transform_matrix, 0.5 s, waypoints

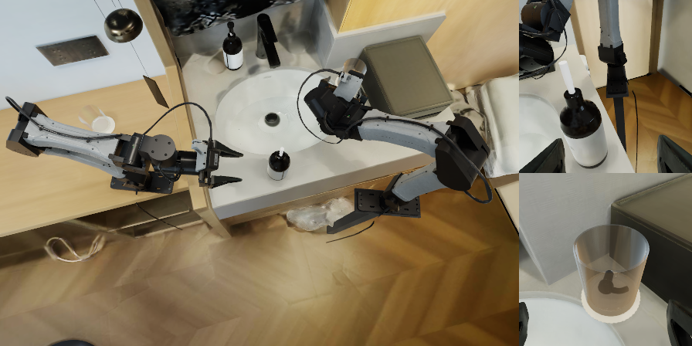R 306 -208 189, 91 -28 -32, -30 -95 -2, 95. L -5 77 271, 6 -98 -17, -100 -5 -8, 60. Camera -237 13 980, 30 1 -95, 8 -100 2
right matrix: 0.301 -0.299 0.905 0.306 -0.117 -0.954 -0.276 -0.208 0.946 -0.023 -0.322 0.189; gripper: 0.095
left matrix: -0.065 -0.996 0.065 -0.005 -0.177 -0.052 -0.983 0.077 0.982 -0.076 -0.173 0.271; gripper: 0.060

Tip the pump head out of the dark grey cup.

right matrix: 0.236 -0.504 0.831 0.343 -0.129 -0.864 -0.487 -0.223 0.963 0.008 -0.269 0.160; gripper: 0.096
left matrix: -0.025 -0.988 0.151 0.028 -0.069 -0.149 -0.986 0.029 0.997 -0.035 -0.064 0.246; gripper: 0.055
